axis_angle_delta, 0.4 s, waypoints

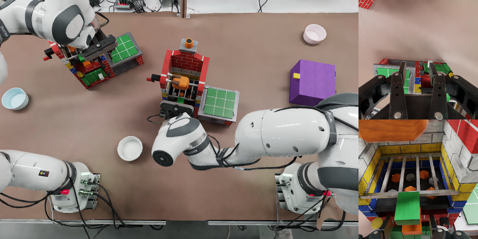R 293 30 181, 75 -16 -64, -20 -98 0, 58. L 444 337 321, 0 0 -100, -56 83 0, 41. Camera -68 31 1063, 32 0 -95, 1 -100 0

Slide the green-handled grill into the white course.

right position: -5.2 0.8 4.5; rotation: 0.84 0.54 -0.01 2.9; gripper: 5.8
left position: 0.0 0.0 0.0; rotation: -0.68 0.72 0.17 0.1; gripper: 4.1
